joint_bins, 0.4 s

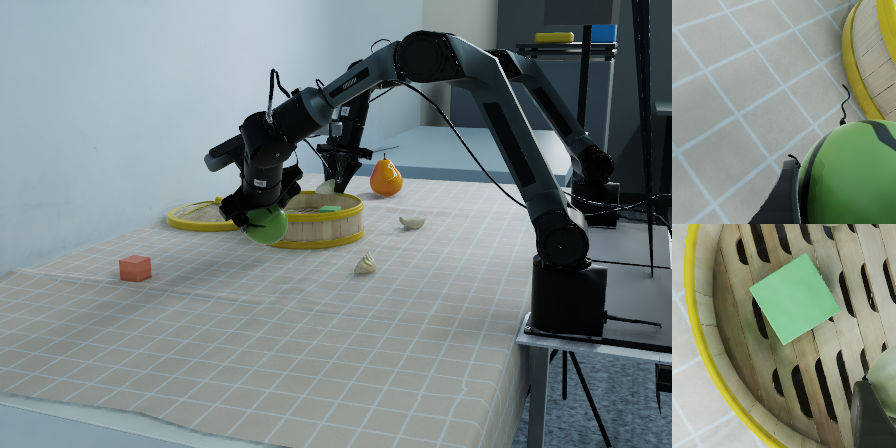R joints 18 129 -115 18 67 -50, 467 -84 89, 12 34 -93, 90 -44 -4, 22. L joints 5 120 -84 -62 51 71, 491 187 93, 39 -65 -65, -57 -72 38, 71. Camera -70 1241 368, 36 -90 -24, -93 -37 -1

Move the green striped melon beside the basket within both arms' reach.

129 132 147 130 104 127 41 125 105 165 127 128 158 167
